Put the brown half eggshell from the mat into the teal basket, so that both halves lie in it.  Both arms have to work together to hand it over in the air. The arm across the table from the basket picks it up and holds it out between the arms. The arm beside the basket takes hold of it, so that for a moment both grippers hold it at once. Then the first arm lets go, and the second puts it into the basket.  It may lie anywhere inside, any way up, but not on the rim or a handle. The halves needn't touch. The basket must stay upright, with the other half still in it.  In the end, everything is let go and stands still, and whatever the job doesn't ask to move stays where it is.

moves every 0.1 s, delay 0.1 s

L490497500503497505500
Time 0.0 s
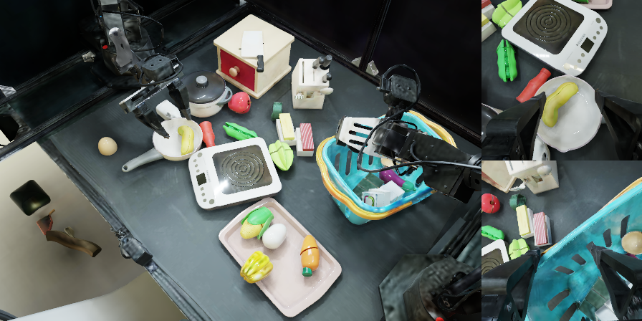C555 R554661380485569570596528492060 L464672392554567449434496425061

L480493500506494510500
L467487497508492515500
L458484494508491517500
L454486495508490519500
L453487495509490519500
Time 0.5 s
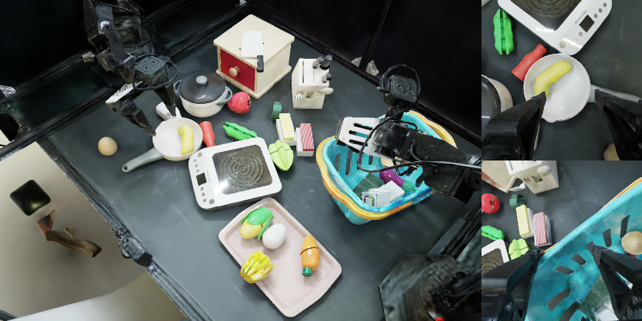C555 R554661380485569570596528492060 L451671394544584467445496416061

L453490495509491519500
L453492495510492518500
L453495495510492518500
L456498495509492517500
L469498495505495511500
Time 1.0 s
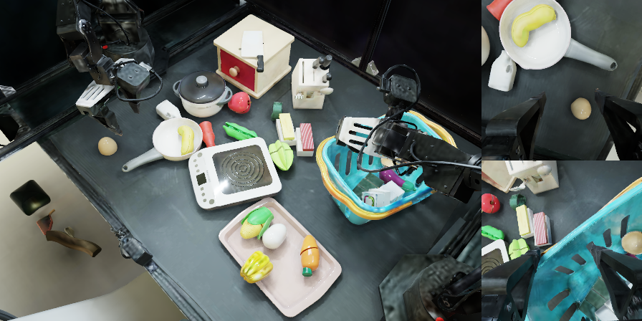C555 R554661380485569570596528492060 L431670394521597488462497408061

L474500495504496509500
L476501495504496509500
L477502494503496509500
L480501494502497508500
L485500495501498505500
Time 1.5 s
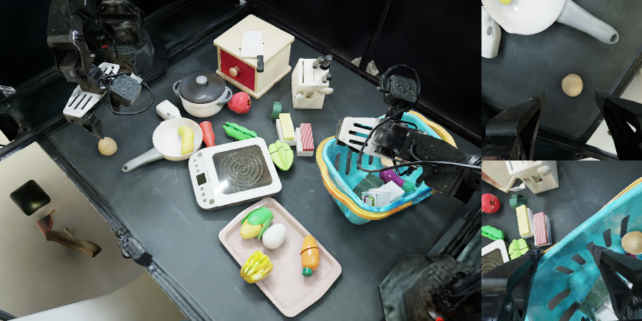C555 R554661380485569570596528492060 L423672394509600497468500405061

L489500494501499504500
L491502495501499504500
L492503495501498505500
L492503495501498505500
L494503495501498505500
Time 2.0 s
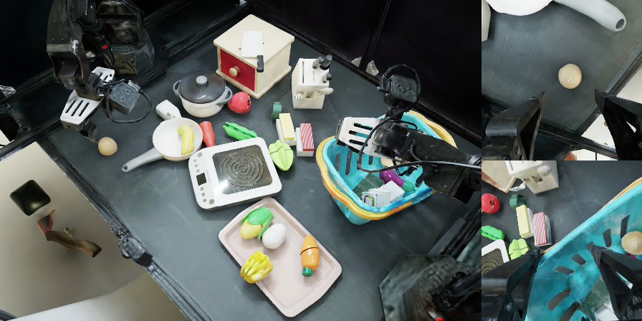C555 R554661380485569570596528492060 L419675394503600501471502404061

L496501494500499504500
L498499494
L499497494
L500496494
L500496494
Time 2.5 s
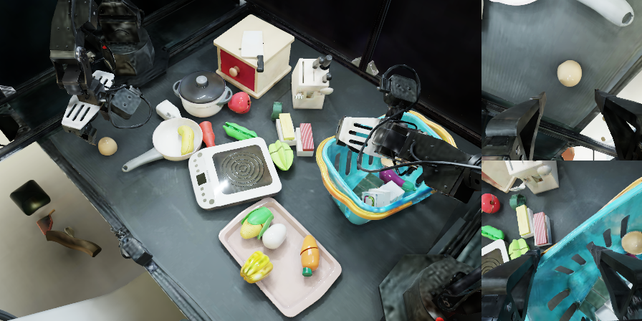C555 R554661380485569570596528492060 L418676394500600503473503404061

L500496494
L500496495
L501497497
L501498498
L500499499
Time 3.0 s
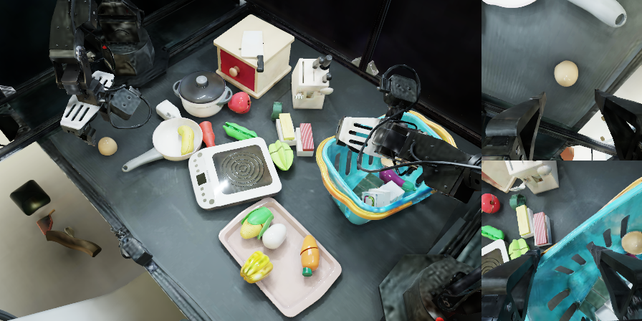C555 R554661380485569570596528492060 L418676393500600502472502404061

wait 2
L499510502
L499520504
L499521507
L499522507
L499522507
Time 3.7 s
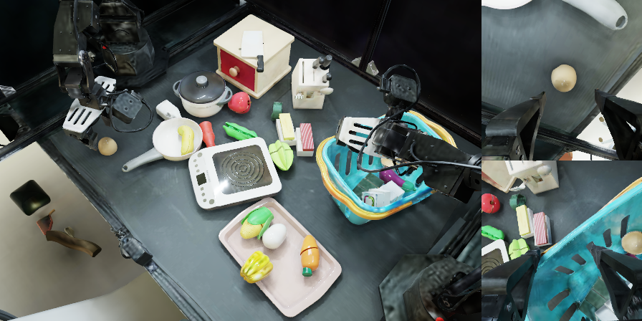C555 R554661380485569570596528492060 L418680392500600499472499404061

L499522506
L499520506
L499515507
L499513507
L499513507
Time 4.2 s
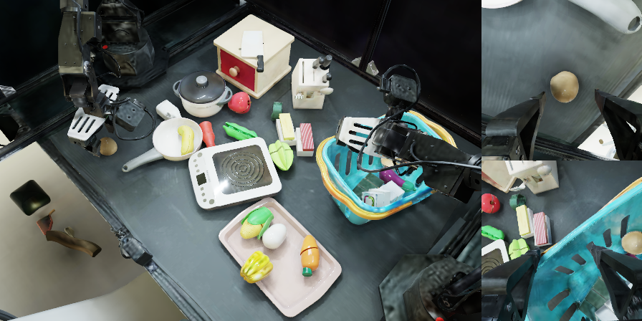C555 R554661380485569570596528492060 L418686392499600499472499404061

L499514506
L499514507
L499514507
L499510507502500500494
L499508507502500500494
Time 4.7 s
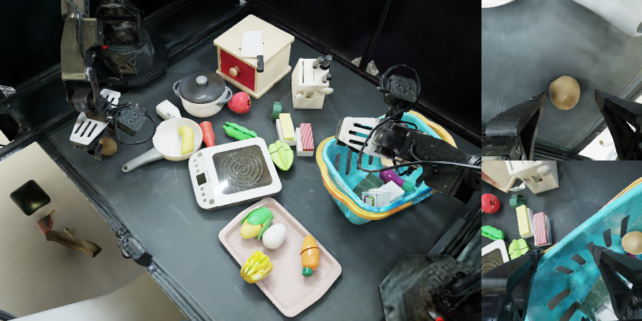C555 R554661380485569570596528492060 L418689392499600499472499404059

L499506507503500500488
L499506507503500500488
L499505507503500500488
L499505506502500500488
L499504506502500500488
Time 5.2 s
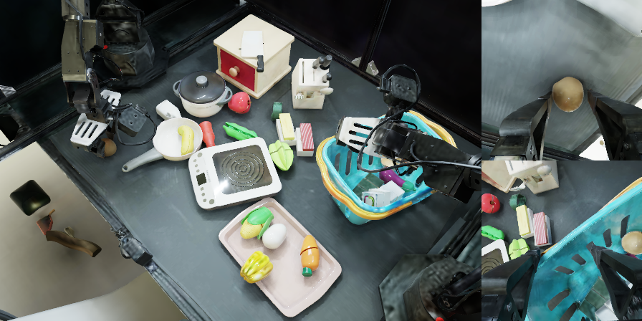C555 R554661380485569570596528492060 L418690393499600500472500404039

L499502503501500500488
L499502503501500500488
L499502503501500500494
L500502503501500500494
L500502502501500500494
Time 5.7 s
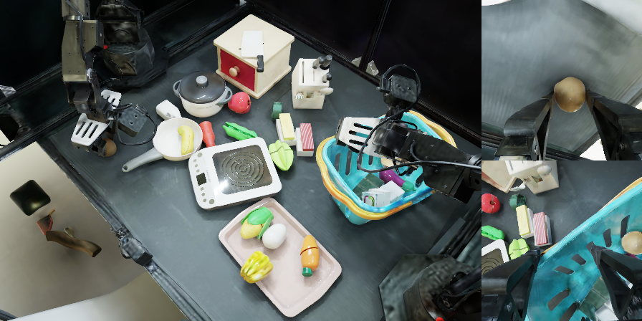C555 R554661380485569570596528492060 L418690393499600500472500404038

L500502502501500500504
L500502502
L500502502
L500502502
L500502502
L500502502
L500502502
L500502502
L500502502
L500502502
L500502502
L500502502
R499488500 L501486502498497499500
R499475500 L501470502495495498500
R494470501501498500500 L511461497491492498500
R488467503503497501500 L520460493488491497500
R484468503505495501500 L526463492487490497500
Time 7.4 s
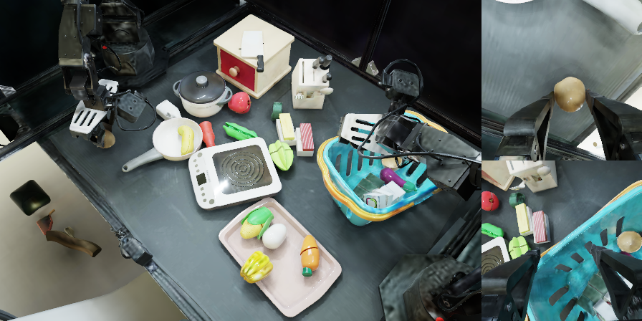C555 R553656378486571569597525494060 L421679394502600492481493402038

R481469503506492501500 L534468492487489497500
R480471504506491500500 L538472491488489497500
R479472504506491500500 L541474491488488497500
R477473503507490500500 L541475491487489497500
R476473503507490500500 L542474489486489496500
